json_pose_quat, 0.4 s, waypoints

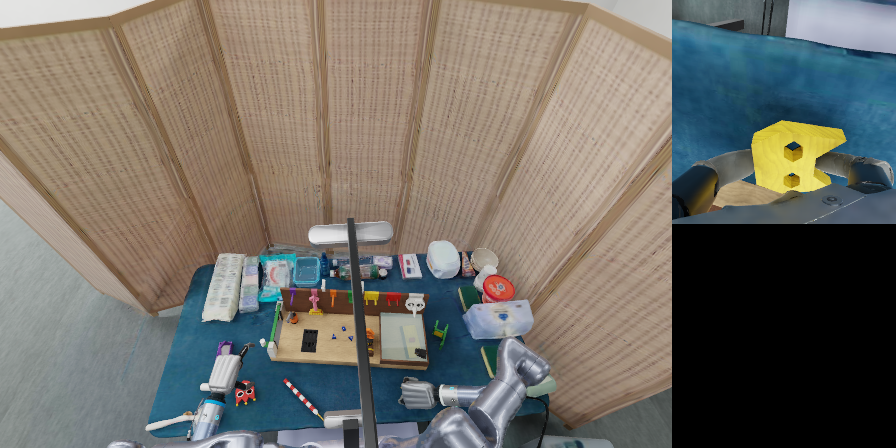R 222 -237 33, 26 -15 -95, -10 98 -19, 43, tips -13 95 124, -23 136 135, -28 81 85, -45 82 78, -63 85 73. L 287 299 197, 39 -60 -70, 88 1 48, 103, tips 0 66 143, 9 159 146, 16 84 79, 34 90 74, 51 88 66. Camera -105 22 1252, 69 -2 -73, -5 -100 -2
{"right": {"position": [0.222, -0.237, 0.033], "rotation": [0.125, -0.064, 0.986, -0.086], "gripper": 0.043, "thumb": [-0.013, 0.095, 0.124], "index": [-0.023, 0.136, 0.135], "middle": [-0.028, 0.081, 0.085], "ring": [-0.045, 0.082, 0.078], "little": [-0.063, 0.085, 0.073]}, "left": {"position": [0.287, 0.299, 0.197], "rotation": [0.386, 0.702, 0.596, -0.050], "gripper": 0.103, "thumb": [0.000, 0.066, 0.143], "index": [0.009, 0.159, 0.146], "middle": [0.016, 0.084, 0.079], "ring": [0.034, 0.090, 0.074], "little": [0.051, 0.088, 0.066]}}

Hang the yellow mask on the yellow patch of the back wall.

{"right": {"position": [0.239, -0.178, 0.102], "rotation": [-0.013, -0.037, 0.999, -0.002], "gripper": 0.000, "index": [-0.023, 0.135, 0.135]}, "left": {"position": [0.266, 0.223, 0.214], "rotation": [0.444, 0.771, 0.457, 0.026]}}
